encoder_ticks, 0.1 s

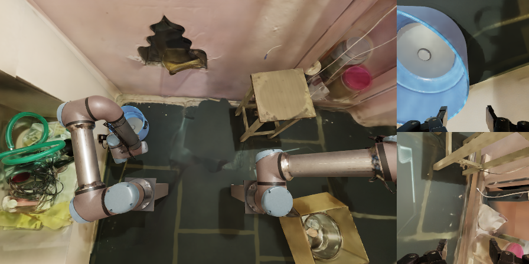R joints 0 -46 92 -128 -53 -10, 301 -951 620, 61 9 -79, 78 11 61, 61. L joints 107 -4 116 -227 -70 -41, 387 661 293, 29 44 -85, -88 47 -5, 56. Camera 72 -2 1626, 26 1 -97, 2 -100 -1
2052,1522,3090,588,1449,1937,61,3265,2004,3368,-535,1246,1586,56

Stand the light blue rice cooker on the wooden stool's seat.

2052,1522,3090,588,1449,1937,60,3268,2011,3358,-533,1245,1588,51
